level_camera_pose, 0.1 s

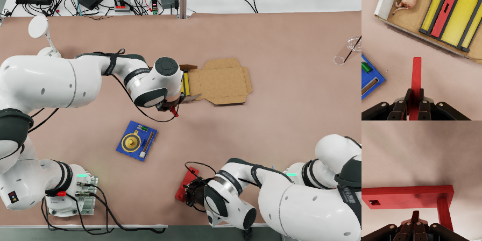R 9 988 51, -54 78 30, -49 0 -87, 0. L -52 888 385, 0 100 4, 88 -2 47, 16. Camera 1037, -1 94 34, 100 1 0
R502747263446578530451500413000 L487722346500600504588498547016

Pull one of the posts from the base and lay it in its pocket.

R501748262445578530452500412000 L484722355493599515591500542000
